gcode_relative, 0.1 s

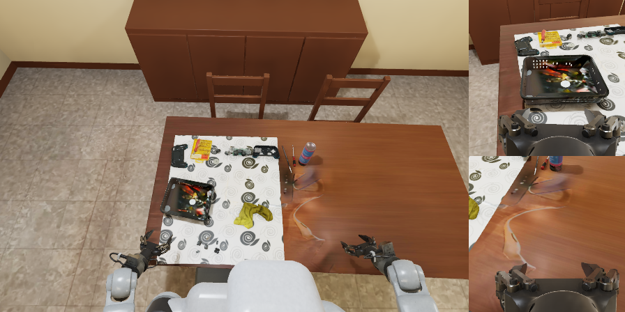R 289 -471 165, 52 18 -83, 33 -95 0, 89. L 296 346 154, 75 -22 -62, -26 -96 3, 89. Camera 60 28 1347, 47 1 -89, 2 -100 0

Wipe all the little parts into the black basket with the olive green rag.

T2 G91 G1 X4.9 Y5.2 Z-5.7 A-0.5 B1.2 C-0.6 S89.4
